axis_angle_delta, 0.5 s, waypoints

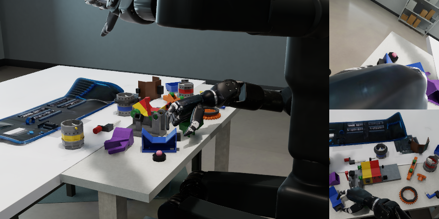R 328 211 51, -28 85 -45, 80 47 38, 43, tips -34 81 169, -36 144 179, -33 94 115, -52 95 113, -70 99 108. L 525 274 344, 61 -28 -75, 51 -59 63, 86, tips 2 72 167, 4 172 177, 14 99 111, 32 102 111, 50 107 111. Camera -226 1169 466, 50 -81 -30, -85 -53 0

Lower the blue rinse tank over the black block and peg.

right position: -0.5 1.3 -0.8; rotation: -0.54 -0.31 0.78 0.9; gripper: 3.9; thumb: 0.0 0.0 0.0; index: 0.0 0.0 0.0
left position: 0.0 0.0 0.0; rotation: 0.19 -0.05 0.98 0.2; gripper: 8.6; thumb: 0.0 0.0 0.0
